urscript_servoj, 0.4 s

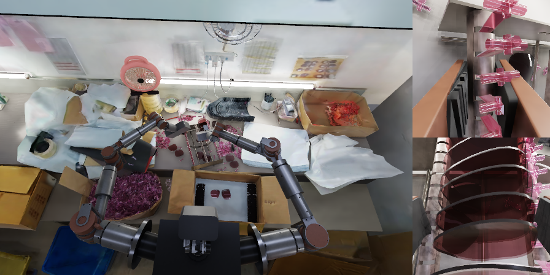R joints 0 96 -15 -41 70 51 56, 664 0 233, 62 20 -76, 31 -95 0, 72. L joints 10 72 -7 -50 100 -55 115, 677 138 207, 39 -35 -85, 27 -84 47, 17. Camera -94 -12 1430, 52 0 -86, 4 -100 2
servoj([0.0062, 1.6813, -0.2703, -0.7238, 1.2202, 0.8847, 0.9728]) # right
rq_move(0) # right
servoj([0.1693, 1.2575, -0.1305, -0.8643, 1.7374, -0.9529, 1.9998]) # left
rq_move(196) # left

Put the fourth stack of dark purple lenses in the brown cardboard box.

servoj([-0.0044, 1.6808, -0.2438, -0.7165, 1.2029, 0.9039, 0.9655]) # right
rq_move(42) # right
rq_move(207) # left
